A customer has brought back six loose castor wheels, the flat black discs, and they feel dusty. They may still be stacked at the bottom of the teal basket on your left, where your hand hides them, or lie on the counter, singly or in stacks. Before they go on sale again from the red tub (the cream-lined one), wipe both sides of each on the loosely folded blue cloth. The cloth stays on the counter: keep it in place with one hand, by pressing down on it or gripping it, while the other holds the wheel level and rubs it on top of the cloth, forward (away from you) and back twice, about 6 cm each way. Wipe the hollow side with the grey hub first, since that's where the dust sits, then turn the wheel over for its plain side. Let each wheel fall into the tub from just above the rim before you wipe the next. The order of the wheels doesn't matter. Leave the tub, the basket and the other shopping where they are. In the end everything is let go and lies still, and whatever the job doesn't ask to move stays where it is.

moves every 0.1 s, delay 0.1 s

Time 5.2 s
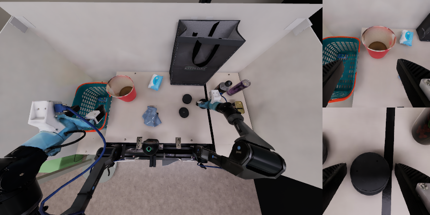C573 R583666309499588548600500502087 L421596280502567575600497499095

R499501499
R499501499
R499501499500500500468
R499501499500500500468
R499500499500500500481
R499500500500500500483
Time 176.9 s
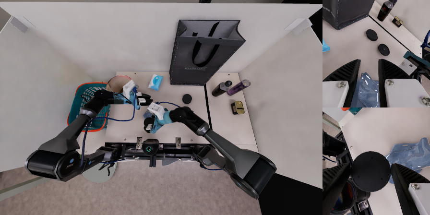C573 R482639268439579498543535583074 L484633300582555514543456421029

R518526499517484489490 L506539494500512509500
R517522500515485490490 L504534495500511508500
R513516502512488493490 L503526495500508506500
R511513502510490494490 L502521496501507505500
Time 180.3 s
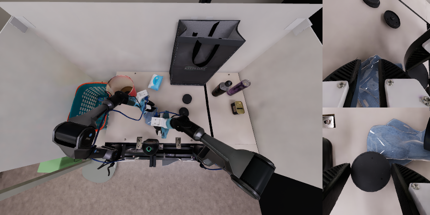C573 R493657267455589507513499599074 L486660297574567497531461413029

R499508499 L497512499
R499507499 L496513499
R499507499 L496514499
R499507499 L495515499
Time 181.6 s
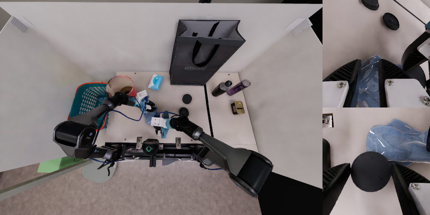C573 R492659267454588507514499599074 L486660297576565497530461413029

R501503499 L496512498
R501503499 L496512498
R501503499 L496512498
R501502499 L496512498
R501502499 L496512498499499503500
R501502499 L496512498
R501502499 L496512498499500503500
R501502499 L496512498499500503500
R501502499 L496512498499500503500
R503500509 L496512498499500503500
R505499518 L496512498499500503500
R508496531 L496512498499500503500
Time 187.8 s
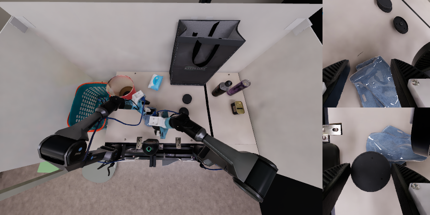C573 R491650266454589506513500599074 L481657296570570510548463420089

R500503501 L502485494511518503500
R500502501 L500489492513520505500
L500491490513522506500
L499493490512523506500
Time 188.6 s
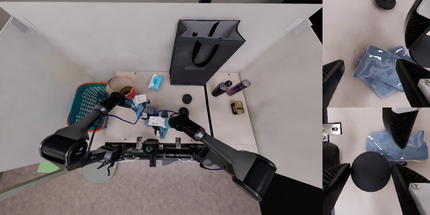C573 R491651266455589505513501599074 L477658292561579499515486402092

L499492495507514503500
L498493495506514503500
L497493496506514503500
L499491497504510502500
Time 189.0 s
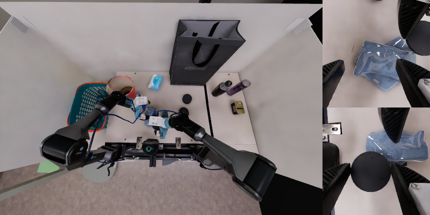C573 R491651266455589505513501599074 L475658291556582495501493400092

L501491498503506500500
L503490498501503499500
L504490499
L504490499
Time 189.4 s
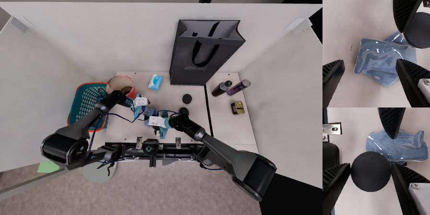C573 R491651266455589505513501599074 L474659291555583494496495400092

L504490499
L504492499
L503494499
L502495500
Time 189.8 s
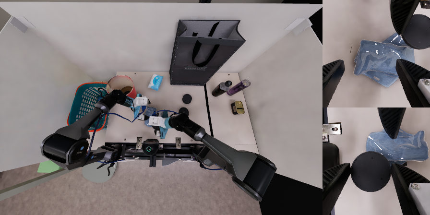C573 R491651266455589505513501599074 L475657291555583493495495400092

L501496501
L501497501
hold
hold
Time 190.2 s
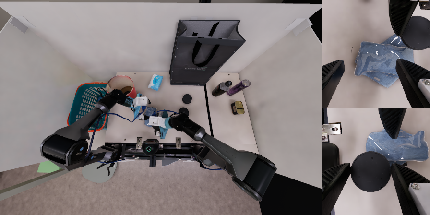C573 R491651266455589505513501599074 L475656291556583493494496400092

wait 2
R502505499 L501506498500498500500
R503510498501500500490 L502513497500496499500
R504515497 L502518497500495499500
R505518495 L502520498501496500500
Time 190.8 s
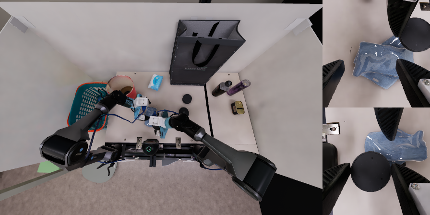C573 R491653267455589507514499599074 L476659290556582494498495400092

R503514495 L501515500
R502512496 L500514500
R501512497 L499514500
R501510496 L499514500
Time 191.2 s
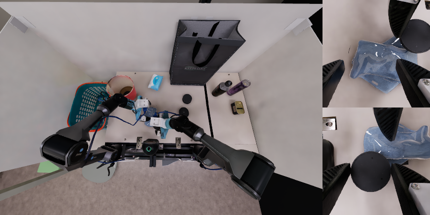C573 R492656267455589507513499599074 L476661290557582497500496400092

R501509496 L498514499
R501508496 L497515499
R501508496 L496515498
R502507496 L496514499
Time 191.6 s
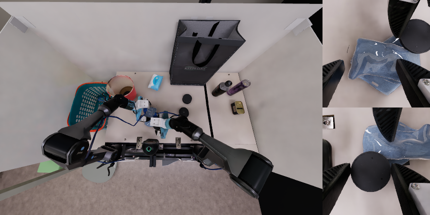C573 R491658267455589507513498599074 L476664289557582497499497400092

R502506496 L496513499
R502506495 L495512499
R502506495 L495511499
R502505495 L495511499
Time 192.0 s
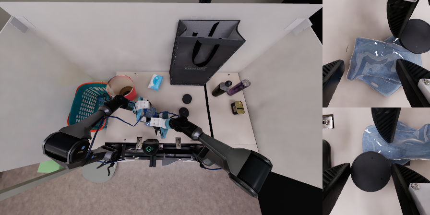C573 R491658267454589508513498599074 L477664289558582497499497400092

R502505495 L495511499
R502505495 L495511499
R502505496 L496510499
R503505496 L496509499
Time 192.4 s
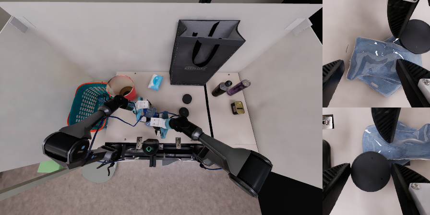C573 R491659267454589508513498599074 L476664289558581497500496400092

R502504496 L496509498
R502504496 L496509498
R502504496 L496508498
R502504496 L496508498
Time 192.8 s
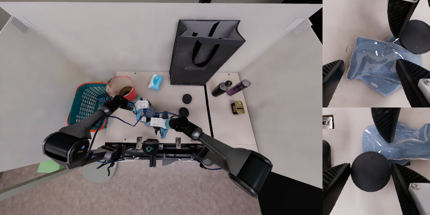C573 R491659267454588508514499599074 L476664289558581497500496400092

R502504496 L496508498
R502503497 L496508498
R502504497 L497508498
R502504497 L497508499
R502504496 L497508499
R502504497 L497508498
R502503497 L497508498
R504502506 L497508499
R506500516 L497508498
R507496528 L497508499
R509493541 L497508498
R508494538502503500490 L497508498
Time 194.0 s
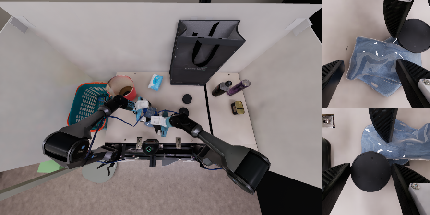C573 R493658271455589503511503599074 L476664289558581497500496400092

R505495535503503501490 L497508498
R502494533504502501490 L497508498
R498493516504501501490 L497508498
R495492498503501502490 L497508498
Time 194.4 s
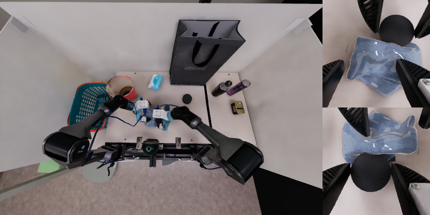C573 R495660278456590504513503599074 L476664289558581497501496400092

R494494486503500502490 L497508498
R494495481503500502490 L497508498
R493495481 L497508498
R493495483 L497508498
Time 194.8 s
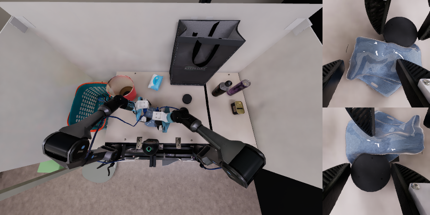C573 R494661274455589507515500599074 L476664289558581497500496400092

R493495483 L497508499
R494495485 L497508499
R494495485 L497508500
R494495484499497500490 L497508501
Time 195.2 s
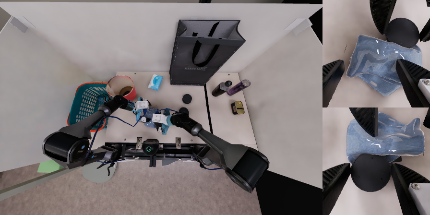C573 R494661272455589510517498599074 L476665289559581496500495400092

R494495482499497500490 L497508501
R494496481499497501490 L497507502
R494496481499497501490 L497507503
R494496484499497501490 L497507504
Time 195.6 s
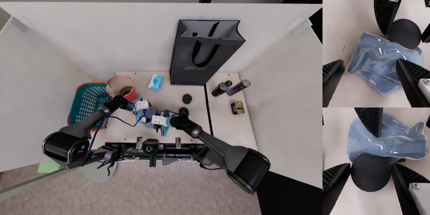C573 R493661270455589510516498599074 L476665288559581495499494400092

R495495487499497501490 L497507504
R495494490 L497507505
R496494491 L497507505
R496494492 L497507505
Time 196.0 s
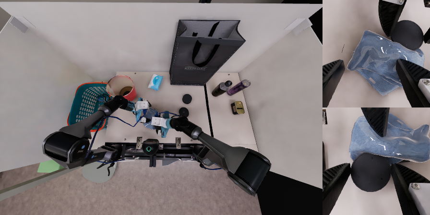C573 R493661268455589509516498599074 L476665288559581494499494400093

R496493493 L497507505
R496494494 L497507505
R497495496 L497507505
R497495499 L497507506
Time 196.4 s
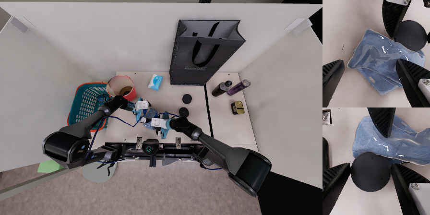C573 R492661266455589507514499599074 L476665287559581494499494400093

R498496502 L497507506
R498497504 L497507505
R499499506 L497507506
R500499507 L497507506
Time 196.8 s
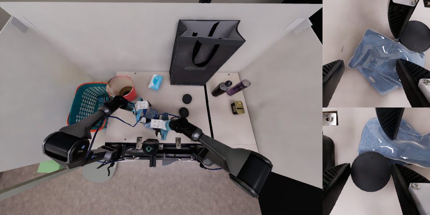C573 R492660264455589505512500599074 L476665287559581494499494400093

R501499506 L497507506
R500500505 L497507505
R500500505 L497507506
R500500505 L497507506
R501500504 L497507506
R501501503 L497507506
L497507505
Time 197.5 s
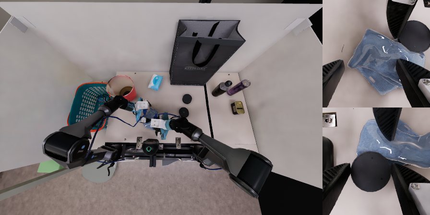C573 R492660265454589506513500599074 L476665287559581494499494400093

L497507505
L497507506
L497507506
R504494500 L498501503
R508487500 L500495500
R516478499 L498484501
R521471497 L497472502
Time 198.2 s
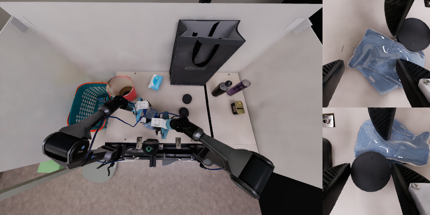C573 R493656267454588508514499599074 L476665287557582495500494400093

R522475494 L498470504499496502500
R521482493498498498490 L502469504496493502500
R514491493498498498490 L505475503492488503500
R508496493498498498490 L507479502491485503500
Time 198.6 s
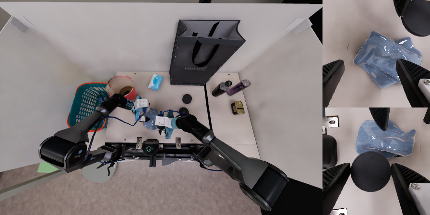C573 R499650267454588508515499599074 L475659289554584496507491401093

R504499494 L506483502489482504500
R503499494 L505485503488480504500
R503499495 L504486503488479504500
R503499495 L504488503488479504500
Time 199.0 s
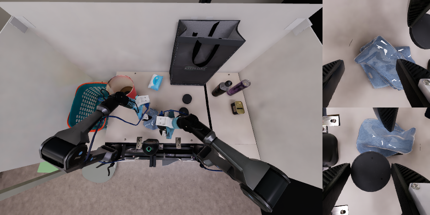C573 R499649267454588507515499599074 L476657289549587496528480406093

R503499495 L504489503488478504500
R502499497 L504489503488478505500
L503489503488478505500
L503488503488478505500
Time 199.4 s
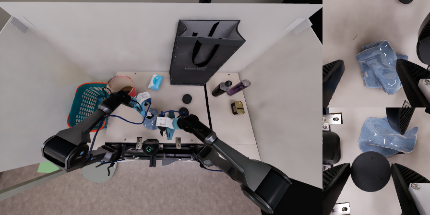C573 R500649265455589506513500599074 L477656290544590495551471419093

L502488503489477505500
L502488503489477505500
L503489502490478505500
L504490501491479506500
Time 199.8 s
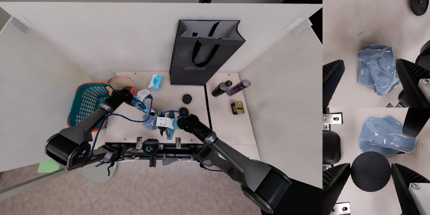C573 R500649265455589506513500599074 L477656291539592494572466439093

L507493500492482505500
L509496500494484505500
L511506500496490503500
L513515500499494501500
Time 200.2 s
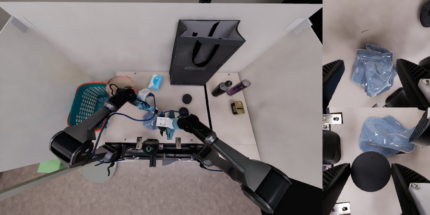C573 R500649265455589506513500599074 L479657289533594492583467456093

L513518501
L513518502
L512512502
L511508502
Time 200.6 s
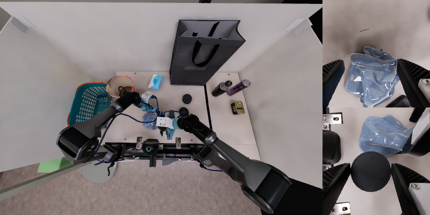C573 R500649265455589506513500599074 L482666289532594492584468457093

L509501502501499498460
L507496502501500498460
L505493502501500498466
L505493502501500499473
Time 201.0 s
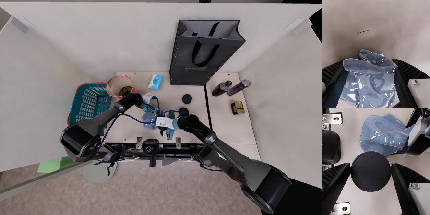C573 R500649265455589506513500599074 L483668289532594493584468457073

L505493502501500499473
L505493502501500499473
R495501500500503500490 L504493501
R491502500500505499490 L503494501
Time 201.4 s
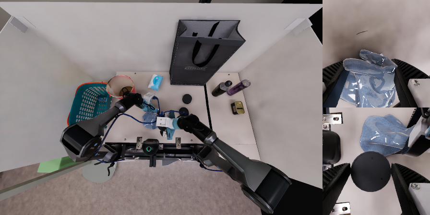C573 R500649266455589506514500599074 L484667289533594493584468457073

R486502501500508499490 L498496504500495499490
R483503502500509499490 L495498508500490499490
R487505503500507499490 L494498507500491499490
R489506502500506499490 L493499508501490499490
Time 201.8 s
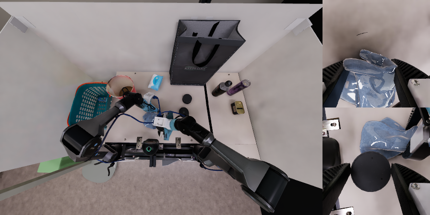C573 R496649265457589510523500597074 L484667290533594494586467461073

R489506501500505500490 L493499508501490500490
R488506502500505500490 L493499508501490500490
R490505502500504500490 L493499507501492500490
R490505502501504500490 L491500507501492500490
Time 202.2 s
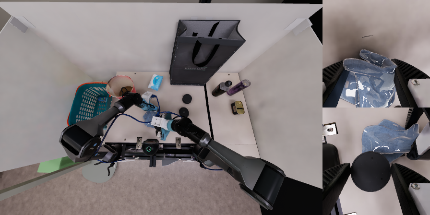C573 R494650266458590512528500596074 L483667292534594497589467469073

R490505501501504500490 L490500508501491500490
R489505501501504500490 L489500509502489500490
R491504501500503500490 L491500508502492500490
R494504501 L493500505502495500490
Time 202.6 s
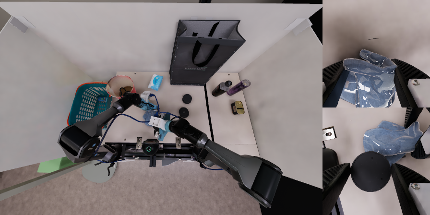C573 R492651265458590514532500595074 L482667294534594500592467478073

R496503501 L494500503
R496503501 L495500503
R496503501 L495500503
R496503501 L495500502
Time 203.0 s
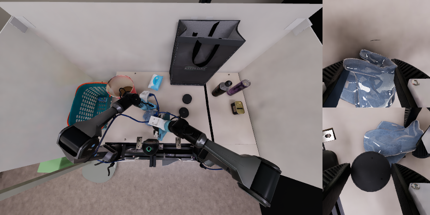C573 R491651266458590515533500595074 L481667294534594501592467479073

R497503500 L496501502
R498502500 L497501502
L498501501
hold
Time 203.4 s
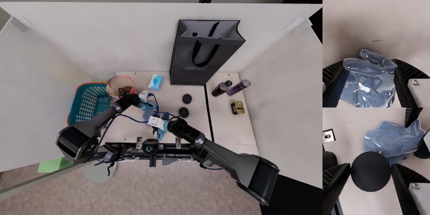C573 R491651266458590515532500595074 L481667294534594502592467479072

hold
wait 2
R502507501
R503512502
R504515502
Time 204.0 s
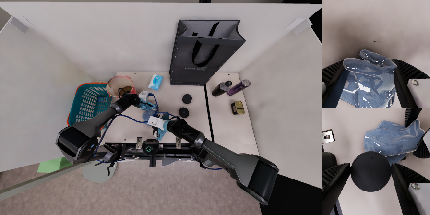C573 R490652266458589515532499595074 L480667295534594502592467479072

R504515501
R503513501500500500490
R503511501
R503509501
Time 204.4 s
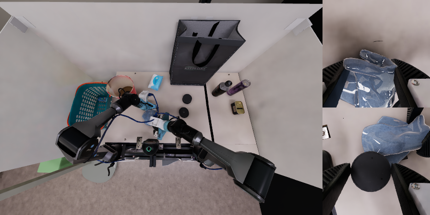C573 R491656267458590515532498595074 L480667295534594502592467479072

R503509500
R502509500
R503508500
R503507500
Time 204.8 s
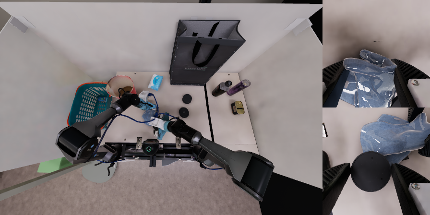C573 R491658267458589516531498595074 L480667295534594502592467479072

R503506499
R504505499
R504505499
R504505499
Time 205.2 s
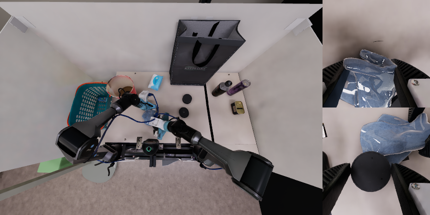C573 R491658267457589516531498595074 L480667295534594502592467479072

R504505499
R504505499
R504505499
R504504499
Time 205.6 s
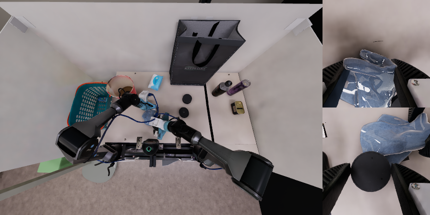C573 R491659267457589516532498595074 L480667295534594502592467479072

R503504499
R503504498
R503503498
R503503498
R502503499
R502503498
R502502499
R502502499
R502502498
R502502499
R501502499
R501502499
R501502499
R501501499
R501501499
R501501499
hold
R502499509
R504498519
R505494532
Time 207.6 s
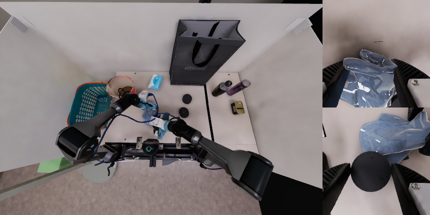C573 R492659268458590514532500595074 L480667295534594503592467480072

R504490542
R498488536503501503490
R491483533505500505490
R488479531506500506490
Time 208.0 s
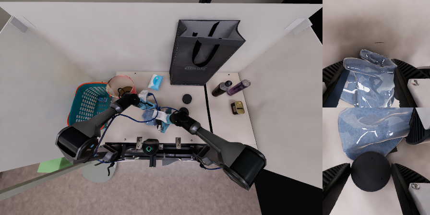C573 R497662276462592510533503595074 L480667295534594503592467480072

R486480516507500506490
R484481499507500506490
R482483488507500507490
R482484484506499506490
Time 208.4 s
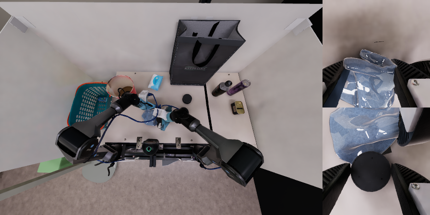C573 R497662277462592511534503594074 L480667295534594502592467478072

R483485484506498505490
R485486485505498505490
R486487487505498505490
R487487491504498504490
